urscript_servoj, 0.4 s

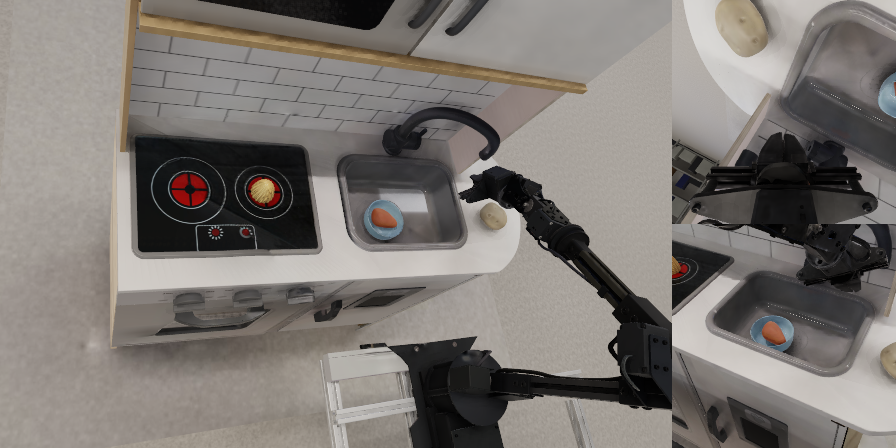R joints -15 -9 43 5 15 -42, 316 -72 94, 64 -15 -75, -25 89 -39, 3. Camera 2 501 700, 33 -42 -84, -16 -91 39
servoj([-0.2671, -0.1512, 0.7463, 0.0933, 0.2541, -0.7360])
rq_move(242)

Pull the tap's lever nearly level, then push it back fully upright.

servoj([-0.1453, -0.0890, 0.8248, 0.0872, -0.0577, -0.4730])
rq_move(247)
